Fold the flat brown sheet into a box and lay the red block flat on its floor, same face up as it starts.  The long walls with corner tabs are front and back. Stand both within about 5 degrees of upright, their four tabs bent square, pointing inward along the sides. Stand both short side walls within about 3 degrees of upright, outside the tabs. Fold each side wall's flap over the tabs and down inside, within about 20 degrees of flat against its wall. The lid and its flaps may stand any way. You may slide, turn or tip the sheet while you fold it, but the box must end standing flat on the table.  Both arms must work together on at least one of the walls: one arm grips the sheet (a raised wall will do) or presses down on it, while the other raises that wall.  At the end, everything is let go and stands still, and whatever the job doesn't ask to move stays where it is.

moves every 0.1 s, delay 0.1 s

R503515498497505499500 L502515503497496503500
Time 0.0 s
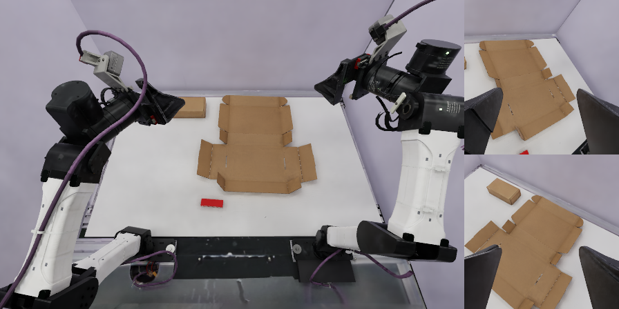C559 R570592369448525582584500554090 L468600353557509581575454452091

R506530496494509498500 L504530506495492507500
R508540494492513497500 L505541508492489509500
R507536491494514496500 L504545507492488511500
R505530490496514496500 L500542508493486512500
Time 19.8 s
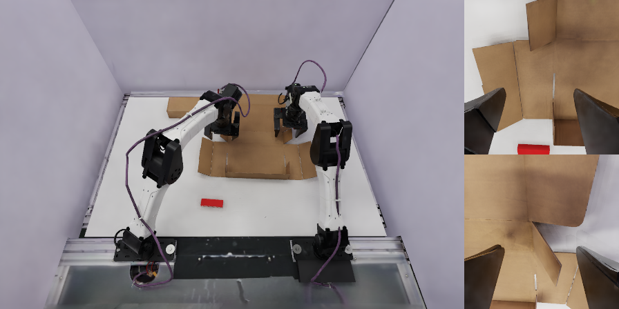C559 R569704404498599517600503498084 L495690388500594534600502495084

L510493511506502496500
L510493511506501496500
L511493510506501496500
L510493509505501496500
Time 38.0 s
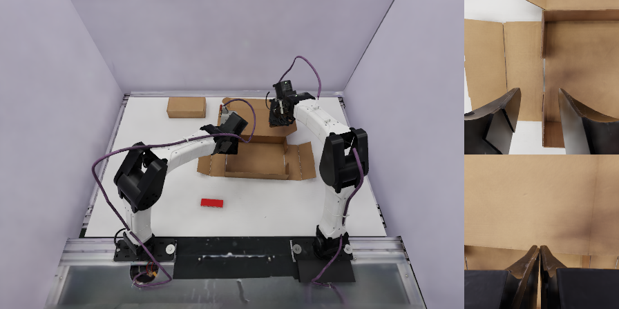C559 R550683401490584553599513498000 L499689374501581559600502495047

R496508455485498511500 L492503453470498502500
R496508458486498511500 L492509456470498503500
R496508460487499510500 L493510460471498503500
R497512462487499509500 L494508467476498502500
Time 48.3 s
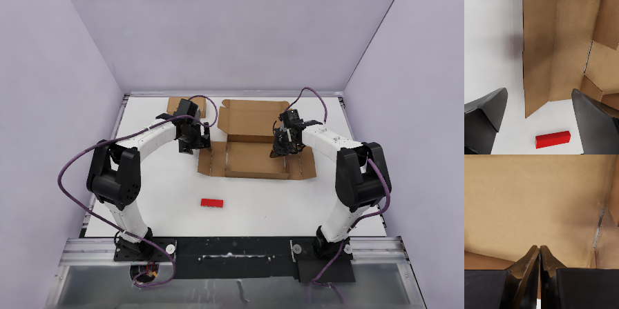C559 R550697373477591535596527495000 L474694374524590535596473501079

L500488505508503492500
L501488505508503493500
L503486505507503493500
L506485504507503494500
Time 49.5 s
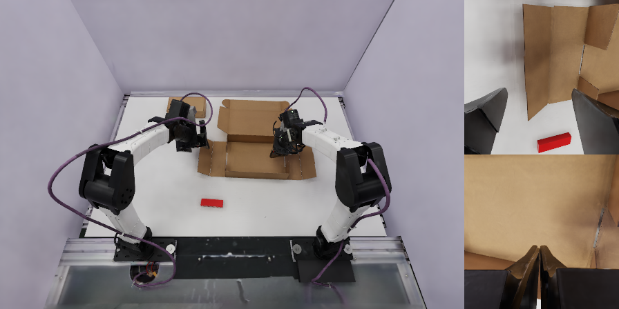C559 R550697373477591535596527495000 L473691375532586541594466497079

L500503499
L500503498
L500503499
L500503499
L500502499
L500502499
L500502499
L500502499
L500502499
L500502499
L499502499
L499502499
L499502499
L500502499
L499502499
L499502499
R500509503501499500500 L505512502500500500500
R500517505502499500500 L510520504501500499500
R500519506 L511522505
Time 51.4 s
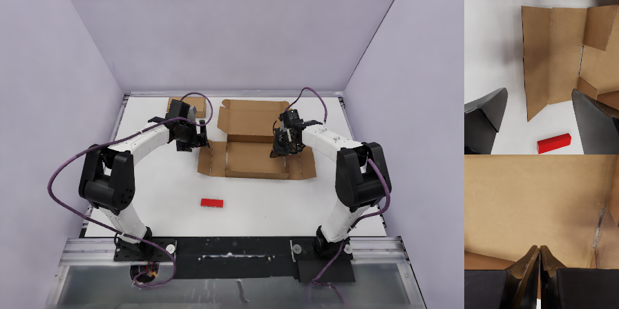C559 R550697373477591535596527495000 L473692375532585541594466497079

R501525502 L511523504
R501525499500498500500 L510518505
R501523499 L509514506503498499500
R501519499 L508512506
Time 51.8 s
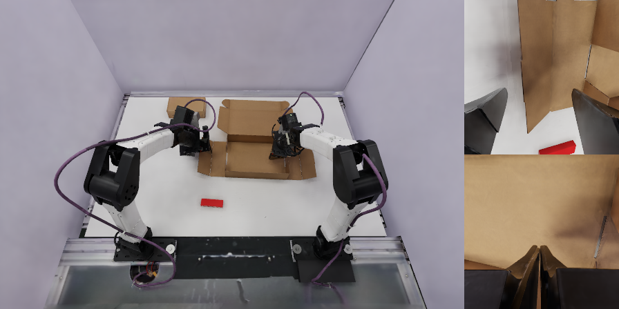C559 R550702373477591535596527495000 L475699374532586539594467496079

R501517500 L508510506
R500515499500499500500 L506509505501498499500
R500515499 L505508504
R501516498 L505509504
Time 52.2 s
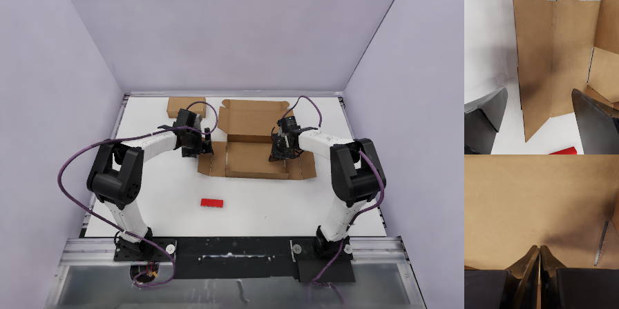C559 R550706373477591535596527496000 L476702374532586540594467496079

R501516497 L506509503
R501513498 L505507503
R501510499 L505504503
R501508499 L504502504
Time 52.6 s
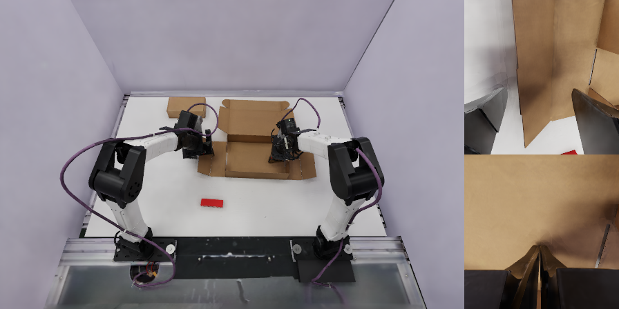C559 R550708373477591535596526496000 L477704374531586540594467497079

R501507499 L504501504
R501507498 L503502504
R501507498 L503502504
R501506498 L503502503
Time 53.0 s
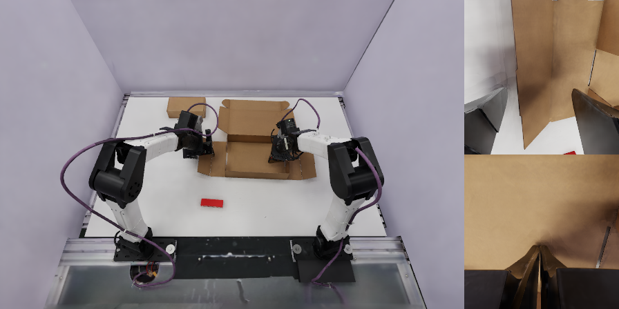C559 R550709373476590535596527496000 L477704374532586540594467497079

R501506498 L502502502
R501506498
R501506498
R501506498
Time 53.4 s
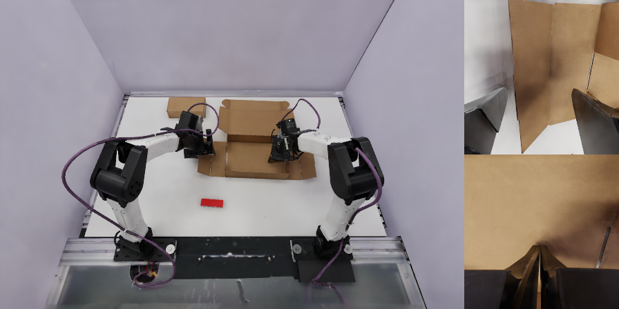C559 R550709373476590535596527496000 L478704375532585541594466497079

R501506498
R501506498
R501506498 L502499499499500500482
R501506498 L504498499499500500482
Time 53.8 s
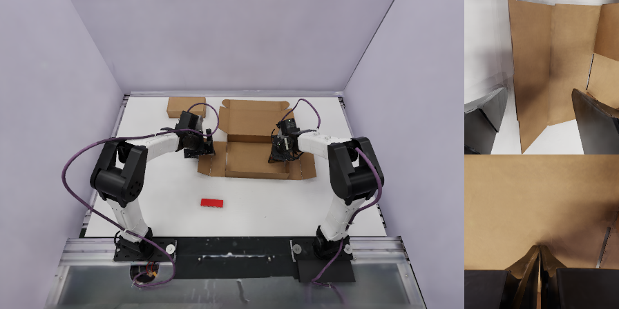C559 R550709373476590535596527496000 L478704375532585541594466497077

R501506498 L507497499499500500467
R501506498 L509496499499500500479
R501506498 L509495500500501500467
R501506498 L508493502500501500480
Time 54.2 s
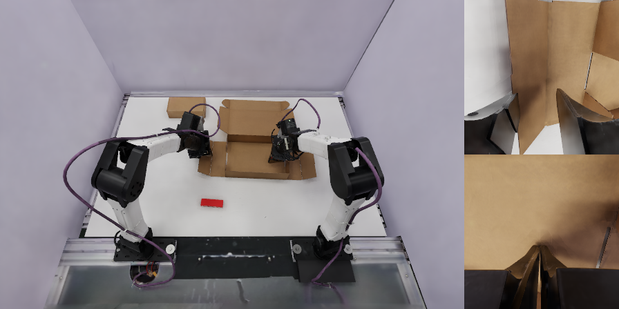C559 R550709373476590535596527496000 L479705374531586541594467498040

R501506498 L506493503500501500470
R501506498 L504493503500500500483
R501506498 L503493503500500500489
R501506498 L502494502
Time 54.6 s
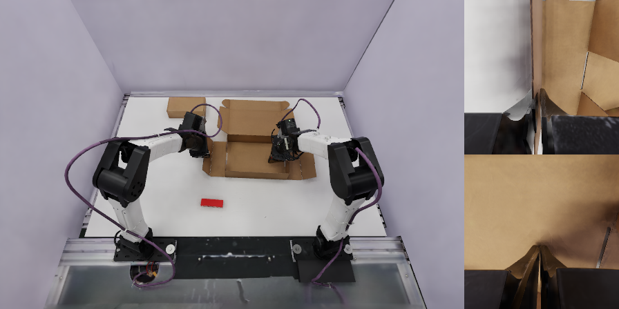C559 R550709373476590536596528496000 L481705374532586541594466497005

R501506498 L501494503
R501506498 L501494502
R501506497 L501496502501500500496
R501506498 L500498501
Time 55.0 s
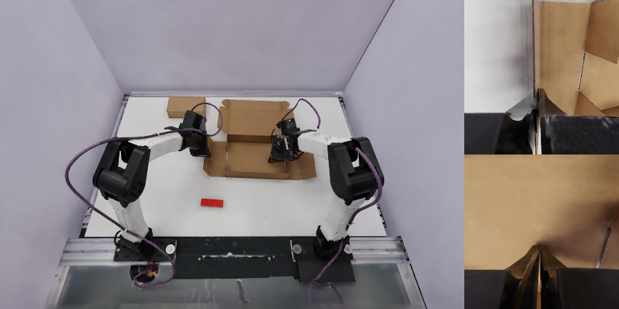C559 R550709373476590536596528496000 L481704375532586540594466497003

R501506497
R501506497
R501506497
R501506497 L501494499500500508499
R501506497 L503488498500499516499
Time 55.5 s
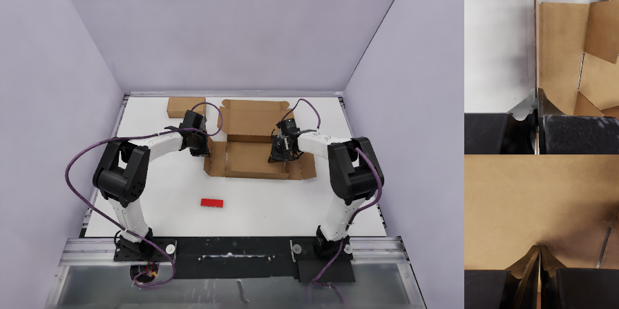C559 R550709373475590536596528496000 L481703375532586540594467497002

R501506497 L504483497500499524499
R501506497 L503483496499499527499
R501506497 L503486495499498528499
R501506497 L501488494499498529499
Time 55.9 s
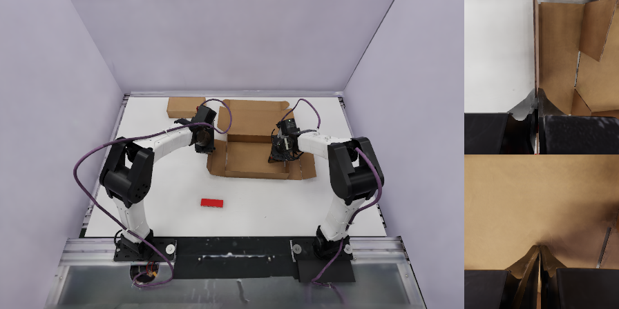C559 R550709373475590536596528496000 L484697375513590541599487496002

R501506497 L502489492499497529499
R501506497 L503489492499498529499
R501506497 L506491493499498527499
R501506497 L507493495499499523499
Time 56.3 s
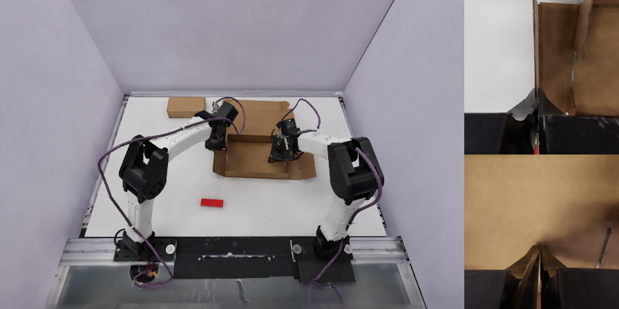C559 R550709373475590536596528496000 L489692375491590542599512496002

R501506497 L506495496499499519499
R501506496 L500498496499499513499
R501506496 L500500496499499511499
R501506496 L500501496500499509499
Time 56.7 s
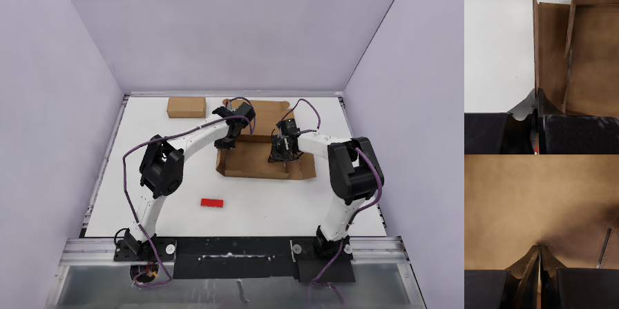C559 R550709373475590536596528497000 L493690375477588543596527495002

R501506496 L502501497500499510499
R502506496 L503501497500499509499
R501506496 L504501498500499509499
R501506496 L504501498500500508499
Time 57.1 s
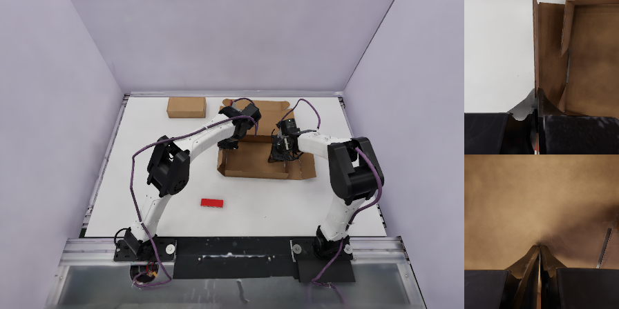C559 R550709373475590536596528497000 L495689375472586543594533495002

R501506496 L504502499500500508499
R502506496 L501503499500500506499
R502506496 L499503499500500505499
R502506496 L497504498500499504499
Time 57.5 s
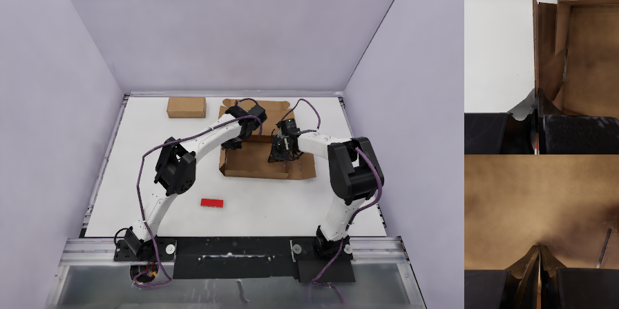C559 R550709373475590536596528497000 L497689375468584543593537495002

R501506496 L497504498500499503499
R502506496 L497504498500499503499
R502506496 L497504498500499503499
R502506496 L497504498500499503499
R501506496 L497503499
R501506496 L499503498
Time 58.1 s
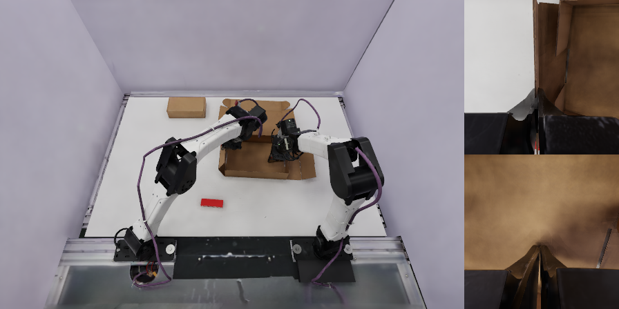C559 R550709373475590536596528497000 L497689375466583543592540495002

R501506496 L500502498
R502506496 L502501499
R502506496 L502501499
R502506496 L502501499
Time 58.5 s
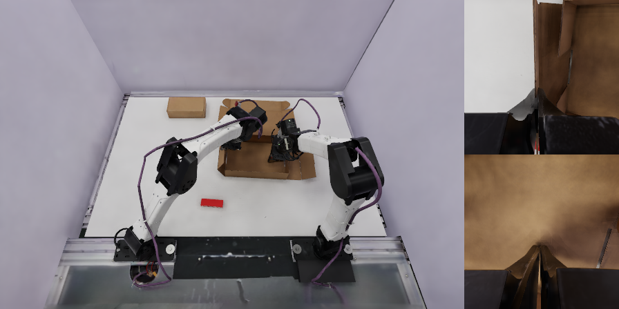C559 R550709373475590536596528497000 L496689375465583543591541496002

R502506496 L502501499
R502506496 L502501499
R501506496 L502501499
R502506496 L502501499
R502506496 L502501499
R502506496 L502501499
R502506496 L502501499
R502506496 L502501499
R502506496 L502501499
R501506496 L502501499
R502506496 L502501499
R502506496
R502506496 L501500499500500499517
R502506496 L501500500500500499517
R502506496 L501500500500501500515
R502506496 L496498503500502503500
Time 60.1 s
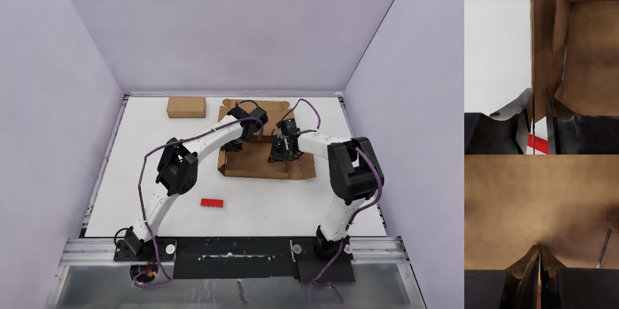C559 R550709373475590536596528497000 L498690374467584542593538497017

R502506496 L492498505501502504500
R502506496 L492497505501502504500
R502506496 L493497504501502503500
R501506496 L493493501499502504506
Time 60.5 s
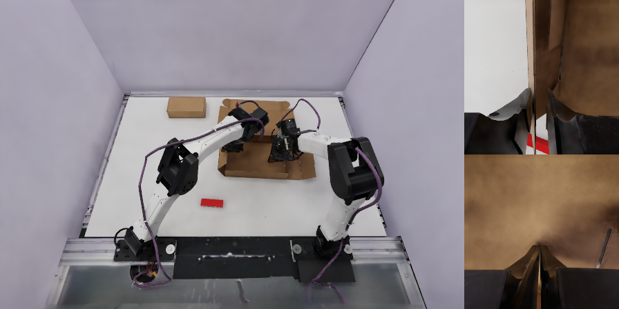C559 R550709373475590536596528497000 L499690374467585542593538496018

R502506496 L492488498498501505506
R502506496 L501485502500500503511
R502506496 L509484507502500500507
R502506496 L518492504498500493509
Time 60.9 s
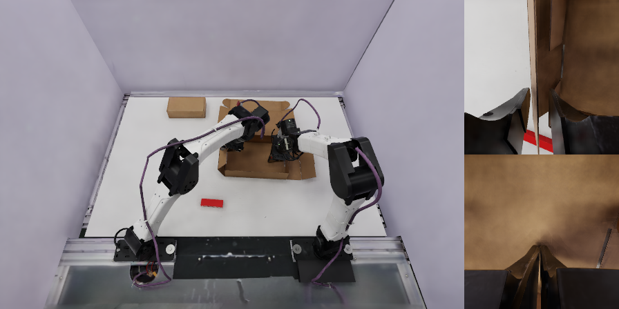C559 R550709373475590536596528497000 L500688375468585542592538495027

R502506496 L522500497494500488505
R502506496 L522503495492500483500
R502506496 L523504496492500480500
R502506496 L520503500494499478500
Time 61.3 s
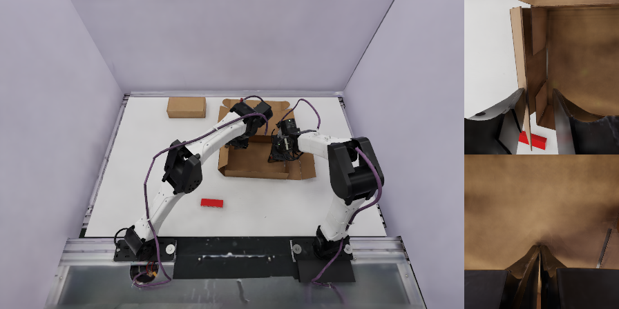C559 R550709373475590536596528497000 L505688376476588541595530493034

R502506496 L517501502494498477500
R502506496 L507495501495497479500
R502506496 L502484502497497481500
R501506496 L502476502500497484500
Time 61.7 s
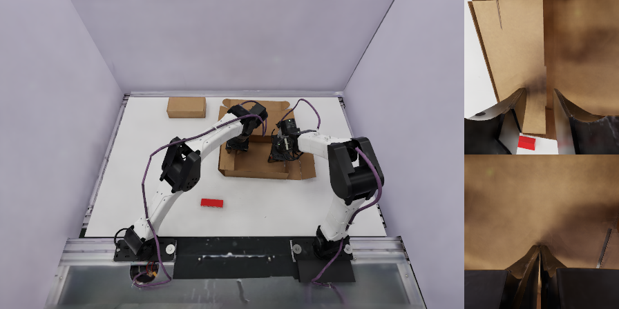C559 R550709373475590536596528497000 L507696374486594531598517492034

R502506496 L504476503502498488500
R502506496 L510471502502499485512
R502506496 L514464500501500481512
R501506496 L499458504502501475525
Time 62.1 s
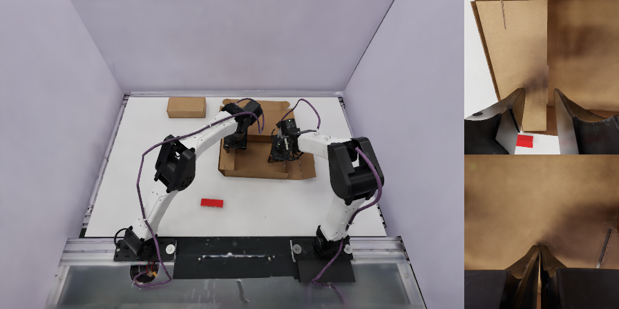C559 R550709373475590536596528497000 L507695375493595529599509494041

R502506496 L485454511505501472517
R502506496 L481458513506501475512
R502506496 L483465515507500479517
R502506496 L491476511507502483516
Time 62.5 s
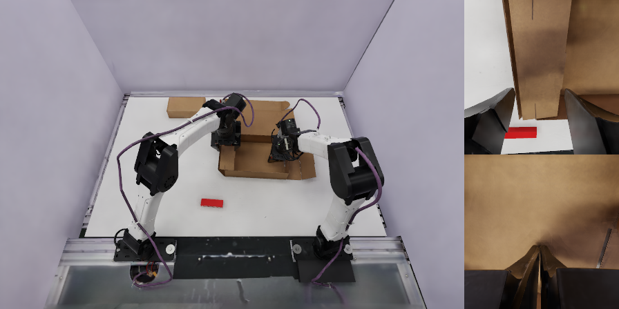C559 R550709373475590536596528497000 L500689375508595529600492497064

R502506496 L492488502503503486512
R502506496 L493490499502503488500
R502506496 L495484505504501489500
R502506496 L498482506505501490508
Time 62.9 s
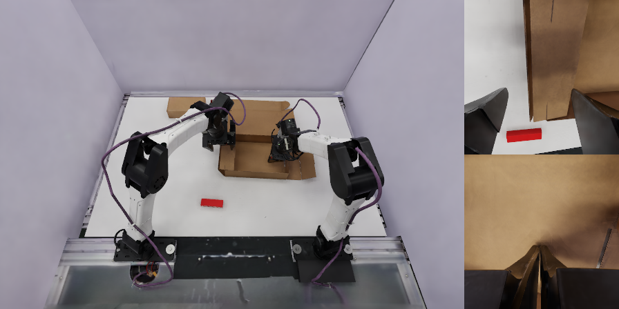C559 R550709373475590536596528497000 L495691375515595527599485497078

R502506496 L502482505506501491508
R502506496 L503485503505502491506
R502506496 L502487502504501492500
R502506496 L502487503504501492500
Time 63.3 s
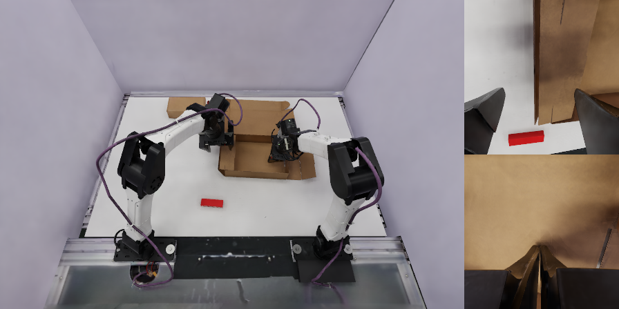C559 R550709373475590536596528497000 L494693375518594528598482498086

R502506496 L501487504504501492500
R502506496 L502484504505501492500
R502506496 L503481505505501492500
R502506496 L504479505505501493500
